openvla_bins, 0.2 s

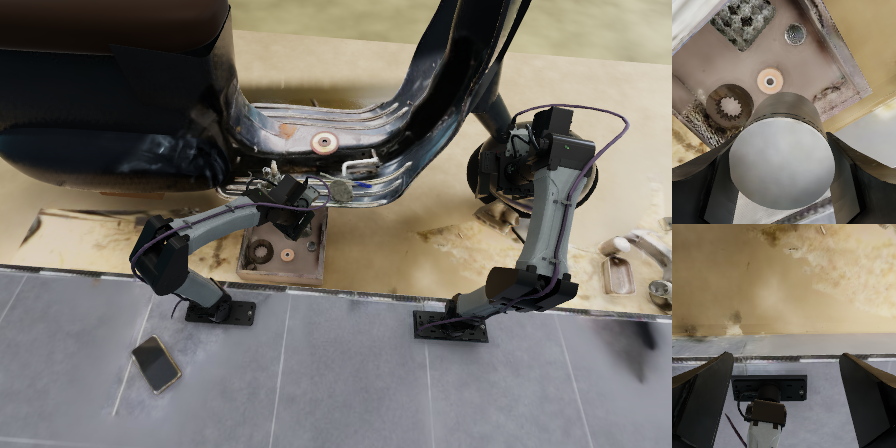R 402 -76 772, 3 4 100, 100 6 -3, 87. L -139 14 972, 23 11 97, 77 59 -25, 61. Camera 866, 1 -49 -87

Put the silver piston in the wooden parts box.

128 128 128 128 128 128 255 127 143 151 132 148 156 116
